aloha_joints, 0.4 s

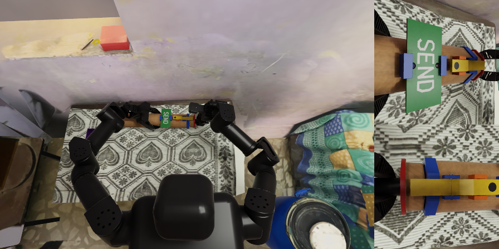R joints -48 -27 52 -90 22 48 82, 507 -96 44, 3 34 -94, 100 -6 1, 26. L joints -70 41 -91 -61 39 -5 -60, 522 138 37, -4 -71 -71, -100 6 0, 78. Camera 72 -13 1153, 35 -1 -94, -4 -100 -1
[-1.225, 0.719, -1.596, -1.063, 0.675, -0.088, -1.048, 0.82, -0.829, -0.478, 0.902, -1.579, 0.390, 0.837, 1.440, 0.27]

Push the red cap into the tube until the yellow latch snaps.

[-1.225, 0.719, -1.596, -1.063, 0.675, -0.088, -1.048, 0.65, -0.834, -0.457, 0.912, -1.570, 0.395, 0.848, 1.435, 0.09]
